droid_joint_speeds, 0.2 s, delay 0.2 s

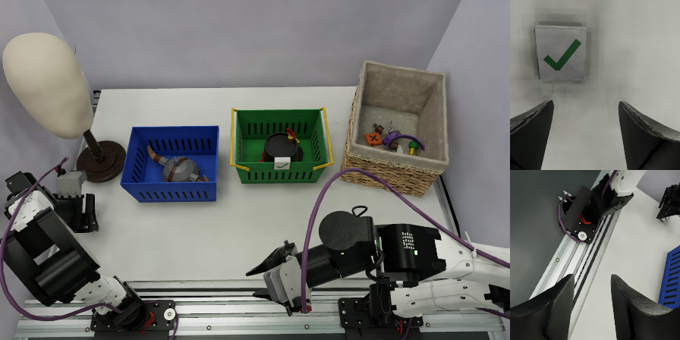R joints 83 53 64 -33 -19 -31, -5 4 319, -22 91 -35, 85 36 39, 34. L joints 43 87 50 -39 21 41, 225 469 42, 42 -8 -91, -3 -100 8, 60. Camera -162 3 941, 53 0 -85, -1 -100 0

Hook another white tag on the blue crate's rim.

[0.00, 0.00, 0.00, 0.00, 0.00, 0.00, 0.64, 0.00, 0.00, 0.01, -0.02, 0.00, 0.00, 0.37]
